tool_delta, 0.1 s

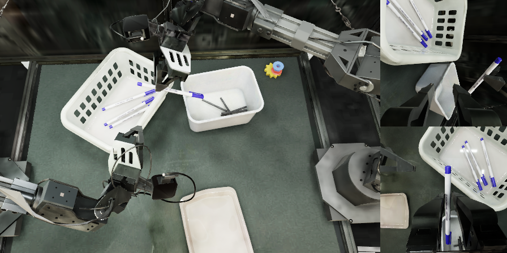R -68 582 352, -45 83 -32, -17 27 95, 8. L -110 627 249, 26 48 84, 14 -88 46, 24. Camera 796, 1 92 40, 100 -1 0

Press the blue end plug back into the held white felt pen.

R535511509496506486492 L500495499500501502501
